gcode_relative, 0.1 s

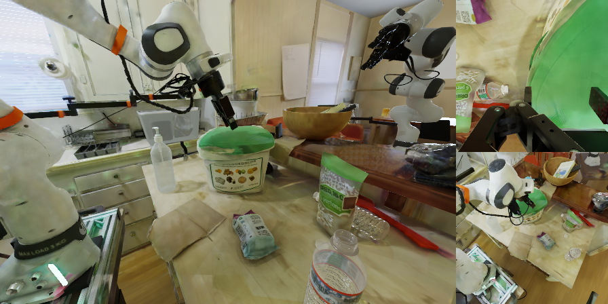R 522 0 274, 39 -11 -91, 16 99 -5, 64. Camera 283 -509 381, 38 86 -34, 91 -41 -4

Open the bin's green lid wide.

G91 G1 X-3.8 Y-10.2 Z-1.1 A0.6 B-1.2 C3.4 S23.0
